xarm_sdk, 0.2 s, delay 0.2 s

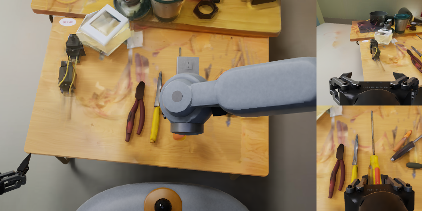R 405 -49 57, 23 0 -97, -5 -100 -1, 32. L 304 329 153, 79 -21 -57, -27 -96 -3, 102. Camera 98 10 979, 34 -1 -94, -2 -100 0
right.set_servo_cartesian([405.1, -49.0, 57.3, -179.5, -13.5, -3.1])
right.set_gripper_position(264)
left.set_servo_cartesian([304.3, 328.9, 153.2, -177.0, -55.1, -18.2])
left.set_gripper_position(850)

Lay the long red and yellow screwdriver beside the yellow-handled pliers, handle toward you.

right.set_servo_cartesian([400.7, -42.6, 22.1, -179.9, -14.5, -6.7])
right.set_gripper_position(99)
